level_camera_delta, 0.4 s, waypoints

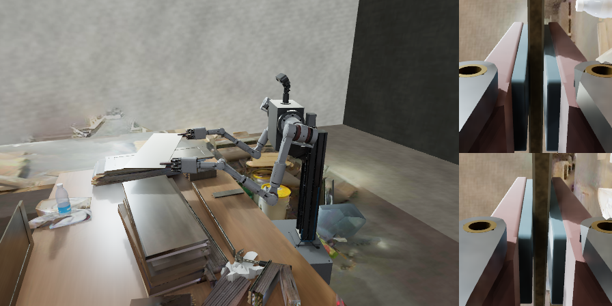R -358 622 2072, -95 1 -32, 1 100 0, 5. L -364 622 1519, -100 0 7, 0 100 0, 5. Base. Head 0 35. Camera 949, 0 34 94, 100 0 0

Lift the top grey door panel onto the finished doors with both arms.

R500500500500500500495 L500500500500500500495 B499488485 E500500
